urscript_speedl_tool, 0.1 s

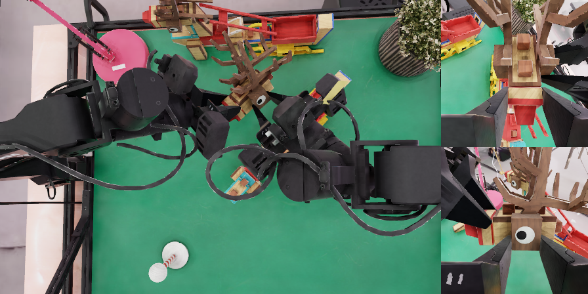R -1 535 95, -59 51 62, 74 3 68, 25. L -59 531 93, 76 62 20, 59 -52 -62, 31. Camera 822, -13 99 5, 99 13 0

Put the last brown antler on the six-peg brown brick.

speedl(in_tool([0.011, -0.010, -0.042, -0.08, -0.03, -0.03]), a=5) # right
rq_move(220) # right
speedl(in_tool([0.003, -0.005, -0.001, 0.00, 0.00, 0.00]), a=5) # left
rq_move(200) # left
